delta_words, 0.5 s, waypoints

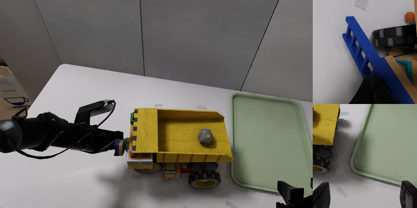R 276 453 158, -7 70 71, 100 1 9, 64. L -122 593 324, 50 82 29, 86 -50 -8, 0. Camera 693, 0 78 62, 100 0 0

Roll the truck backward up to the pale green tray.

R tipaway 0 open 1 L right 27 down 1 away 1 ccw 1
